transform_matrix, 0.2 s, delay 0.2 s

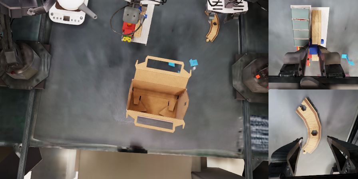R 239 -311 40, -1 0 -100, 1 -100 0, 55. L 197 22 158, 1 -2 -100, -14 -99 2, 18. Camera -259 20 928, 20 0 -98, 6 -100 1
right matrix: 1.000 0.015 -0.007 0.239 0.015 -1.000 0.002 -0.311 -0.006 -0.002 -1.000 0.040; gripper: 0.055
left matrix: 0.990 -0.144 0.009 0.197 -0.144 -0.989 -0.022 0.022 0.012 0.020 -1.000 0.158; gripper: 0.018

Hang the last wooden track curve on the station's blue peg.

right matrix: 1.000 0.018 0.007 0.241 0.018 -1.000 0.007 -0.309 0.007 -0.007 -1.000 0.015; gripper: 0.056
left matrix: 0.990 -0.142 0.008 0.197 -0.142 -0.990 -0.022 0.022 0.011 0.021 -1.000 0.158; gripper: 0.000
